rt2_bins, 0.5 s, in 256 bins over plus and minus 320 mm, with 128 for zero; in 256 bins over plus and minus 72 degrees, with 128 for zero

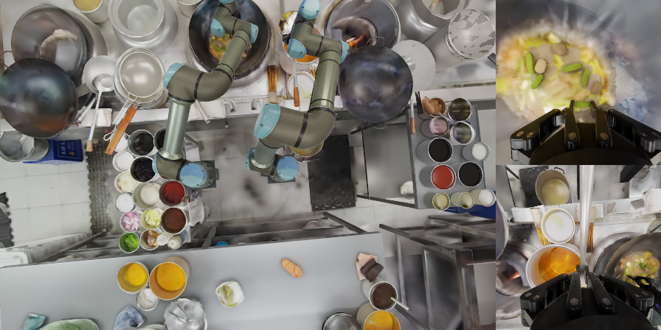R 615 -306 262, 14 -3 -99, 8 100 -1, 11. L 822 -39 49, 3 -16 -99, 93 -36 9, 37. Camera -14 -1 1349, 4 -3 -100, -8 -100 3

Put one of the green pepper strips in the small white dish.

0 128 128 128 128 128 128 255 117 139 166 140 124 150 149
